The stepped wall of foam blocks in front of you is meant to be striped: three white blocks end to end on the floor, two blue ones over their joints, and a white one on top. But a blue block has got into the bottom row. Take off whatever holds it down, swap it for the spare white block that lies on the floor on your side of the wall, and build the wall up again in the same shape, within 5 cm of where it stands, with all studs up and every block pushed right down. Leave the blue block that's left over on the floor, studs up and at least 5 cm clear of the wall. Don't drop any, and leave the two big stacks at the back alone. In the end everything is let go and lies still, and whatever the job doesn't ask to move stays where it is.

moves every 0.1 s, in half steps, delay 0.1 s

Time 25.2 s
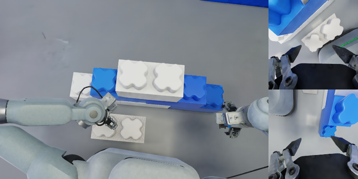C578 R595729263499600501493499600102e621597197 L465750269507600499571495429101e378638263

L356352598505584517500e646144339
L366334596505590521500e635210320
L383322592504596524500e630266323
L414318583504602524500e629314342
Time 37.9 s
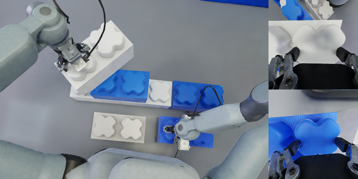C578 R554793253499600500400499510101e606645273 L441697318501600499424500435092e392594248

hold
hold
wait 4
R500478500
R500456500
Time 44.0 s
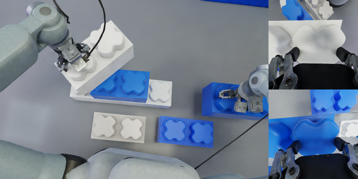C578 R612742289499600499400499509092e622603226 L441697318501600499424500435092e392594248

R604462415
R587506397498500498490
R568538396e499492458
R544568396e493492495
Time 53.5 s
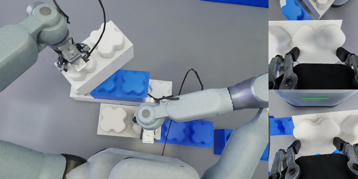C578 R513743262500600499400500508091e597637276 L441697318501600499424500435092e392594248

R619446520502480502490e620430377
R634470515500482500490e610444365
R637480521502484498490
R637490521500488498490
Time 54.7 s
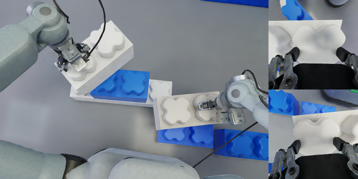C578 R587734280497600499400497493090e625605220 L441697318501600499424500435092e392594248

R637548549501526496490
R581588540500518500490
R555614542500514500490e496548602
R522628537498506500490e477552625
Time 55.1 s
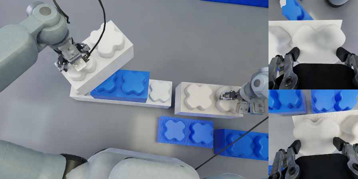C578 R612746290499600500400499509090e622605229 L441697318501600499424500435092e392594248

R512632535
R489634532
R477634536
R474620530500498500490e466586591
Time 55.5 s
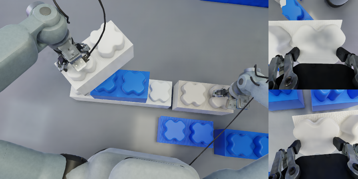C578 R612776298500600500401500510090e618621253 L441697318501600499424500435092e392594248

R481608521e465580574
R491574509
R499548504
R499520506
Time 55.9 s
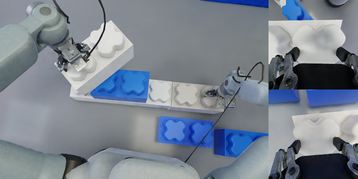C578 R609792300500600499400500509090e614633264 L441697318501600499424500435092e392594248

R499504506
R499500506
R499500506
R499500504
R499500504
R499500504
R499500504
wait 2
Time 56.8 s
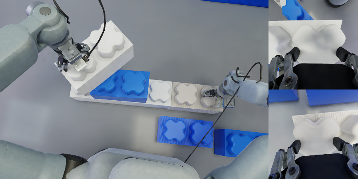C578 R609793301500600499400500510090e613635264 L441697318501600499424500435092e392594248

hold
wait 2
R500500500500498500514
R500500500500498500512
R500500498500500500509
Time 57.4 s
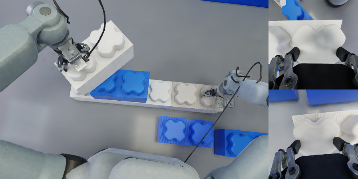C578 R609793301500600500400500509095e613635264 L441697318501600499424500435092e392594248

hold
hold
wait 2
R500476498
R500454498
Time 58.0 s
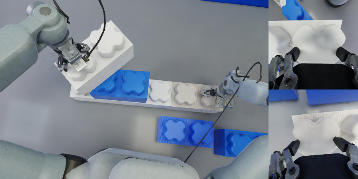C578 R609793301500600500400500509101e613634264 L441697318501600499424500435092e392594248

R500434502
R500424498
R488426490
R476432479e486434478
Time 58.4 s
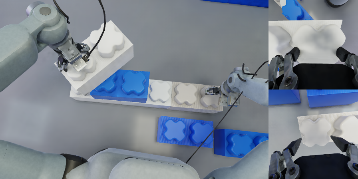C578 R609779301500600500400500509101e614624259 L441697318501600499424500435092e392594248

R445454448e481442485
R422470427
R400492405
R395502403
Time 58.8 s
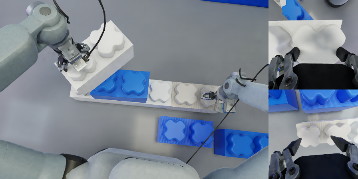C578 R597771291500600501401500510101e612614256 L441697318501600499424500435092e392594248

R391508402
R391510402
R391514400
R392516398
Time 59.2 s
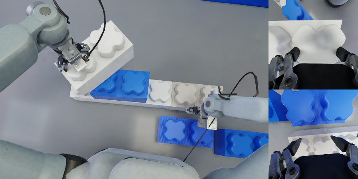C578 R574773271501600502401501511101e608616260 L441697318501600499424500435092e392594248

R398516405496498503500
R405516410494498503500
R430512432
R452508451
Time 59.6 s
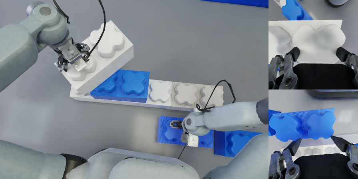C578 R558776257500600500401500510101e604622267 L441697318501600499424500435092e392594248

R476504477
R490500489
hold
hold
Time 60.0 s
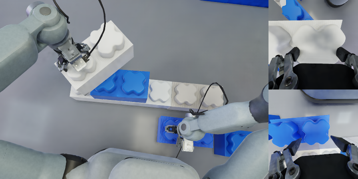C578 R554776253499600499400499510101e602627271 L441697318501600499424500435092e392594248

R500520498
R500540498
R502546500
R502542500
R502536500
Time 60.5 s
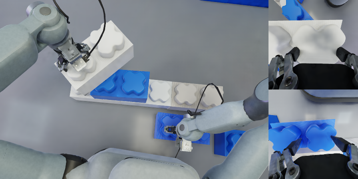C578 R554783252499600499400499510101e601632273 L441697318501600499424500435092e392594248

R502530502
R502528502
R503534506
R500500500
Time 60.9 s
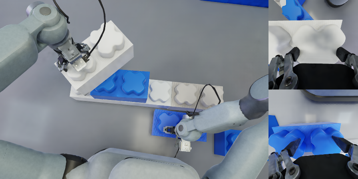C578 R554786252499600499400499509106e600636275 L441697318501600499424500435092e392594248

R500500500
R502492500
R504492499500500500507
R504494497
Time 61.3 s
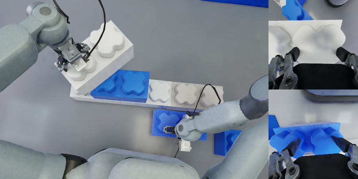C578 R554786252499600500400499510103e600636275 L441697318501600499424500435092e392594248

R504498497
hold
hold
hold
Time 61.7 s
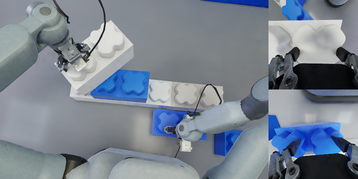C578 R554785252499600500400499510102e601634274 L441697318501600499424500435092e392594248

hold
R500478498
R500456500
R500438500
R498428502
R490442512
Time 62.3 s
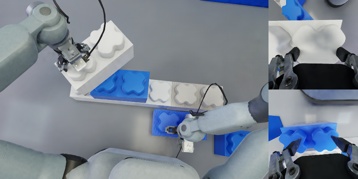C578 R554776252499600499400499510102e602626271 L441697318501600499424500435092e392594248

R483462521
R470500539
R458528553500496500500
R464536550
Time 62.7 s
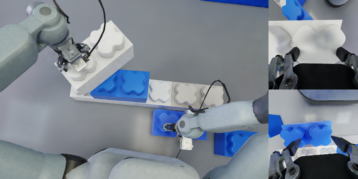C578 R549772258499600498400499508102e600622270 L441697318501600499424500435092e392594248

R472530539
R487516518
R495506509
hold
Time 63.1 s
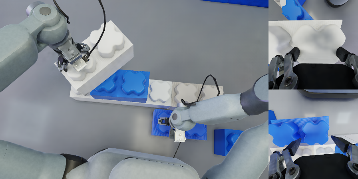C578 R545776262499600499400499508102e596626274 L441697318501600499424500435092e392594248

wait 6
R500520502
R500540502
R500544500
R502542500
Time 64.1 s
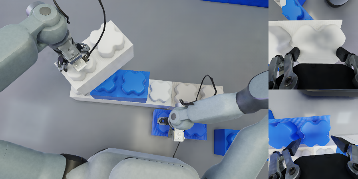C578 R545781263499600499400499508102e595631276 L441697318501600499424500435092e392594248

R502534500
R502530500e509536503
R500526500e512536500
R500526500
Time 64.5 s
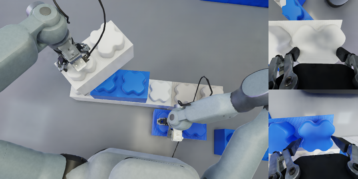C578 R545787262499600499400500508102e594637278 L441697318501600499424500435092e392594248

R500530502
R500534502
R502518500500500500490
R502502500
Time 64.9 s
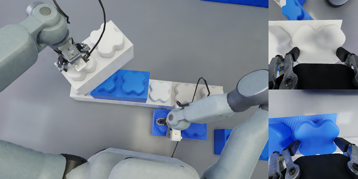C578 R545793263499600499400499508101e595643279 L441697318501600499424500435092e392594248

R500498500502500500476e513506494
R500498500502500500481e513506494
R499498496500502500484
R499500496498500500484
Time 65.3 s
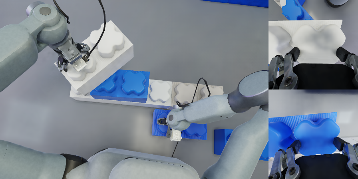C578 R545793263500600500400500508091e596644279 L441697318501600499424500435092e392594248

R499500496498500500484
hold
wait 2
R500472498
R500446498
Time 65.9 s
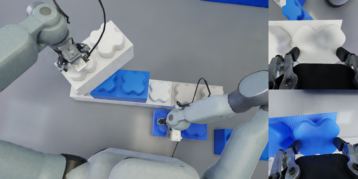C578 R545792262500600499400500509091e596642278 L441697318501600499424500435092e392594248

R493404497502502500490
R489374494
R481358495
R482356503502500502490
